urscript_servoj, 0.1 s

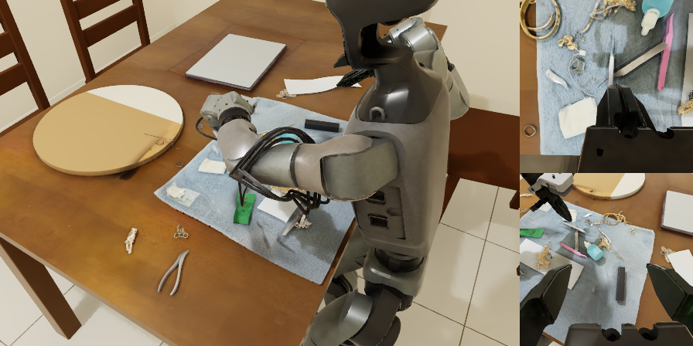R joints 9 -38 -67 -50 15 73 85, 177 -268 181, 73 36 -58, 43 -90 -1, 82. L joints -85 13 -60 37 -13 45 -60, 323 -62 46, -1 -45 -89, -100 1 1, 0. Camera -87 554 661, 37 -63 -68, -87 -50 0
servoj([0.1631, -0.6607, -1.1645, -0.8684, 0.2590, 1.2722, 1.4757]) # right
rq_move(0) # right
servoj([-1.4768, 0.2266, -1.0538, 0.6458, -0.2333, 0.7914, -1.0399]) # left
rq_move(255) # left

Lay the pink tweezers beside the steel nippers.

servoj([-1.4371, 0.2544, -1.0431, 0.4341, -0.2525, 0.9331, -0.9871]) # left
rq_move(208) # left
